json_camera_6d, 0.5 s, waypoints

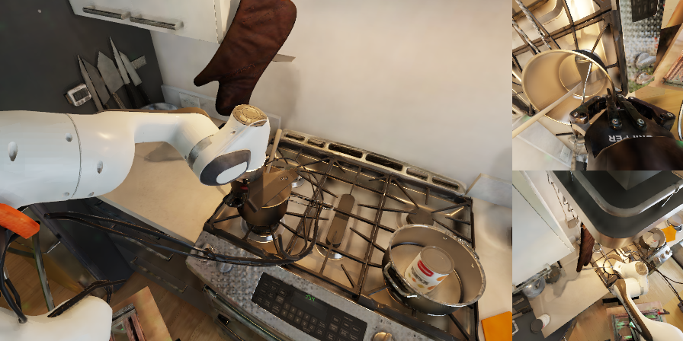R -41 97 812, -9 60 80, -72 51 -46, 7. Camera 788, -1 -71 -70
{"arm": {"position": [-0.041, 0.097, 0.812], "rotation": [0.686, 0.615, -0.388, -0.722, 0.512, -0.464], "gripper": 0.007}}

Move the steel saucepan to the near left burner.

{"arm": {"position": [-0.038, 0.110, 0.828], "rotation": [0.688, 0.613, -0.387, -0.721, 0.521, -0.456], "gripper": 0.000}}
